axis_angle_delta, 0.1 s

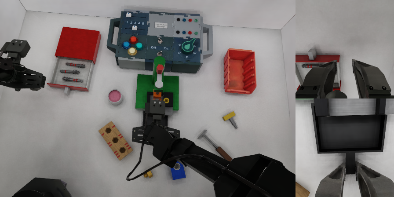R 246 -12 14, 11 -1 -99, 3 -100 2, 13. L 376 419 82, 13 -1 -99, 4 100 0, 30. Camera 154 16 774, 29 1 -96, 9 -100 1

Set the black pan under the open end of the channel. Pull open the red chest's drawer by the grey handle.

right position: 0.0 0.0 0.0; gripper: 0.0
left position: 0.2 0.0 0.1; rotation: 0.47 -0.79 -0.39 0.4; gripper: 3.1
